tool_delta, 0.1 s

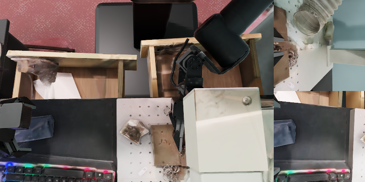R -262 641 25, 38 92 -8, 0 -8 -100, 98. L 123 666 -15, -4 36 -93, -100 0 4, 19. Camera 694, 0 98 19, 100 0 0

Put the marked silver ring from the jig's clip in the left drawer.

R450502490511497496501 L500500500500500500481
